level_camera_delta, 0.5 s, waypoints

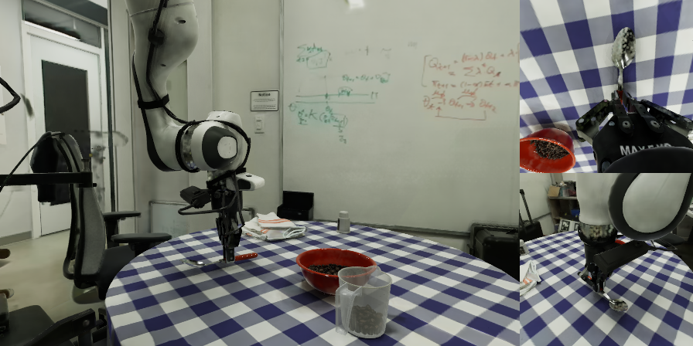R -76 266 742, 1 100 2, -42 -1 91, 14. Camera 294, 0 8 100, 100 0 0

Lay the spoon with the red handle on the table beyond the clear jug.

R561388477498491501486
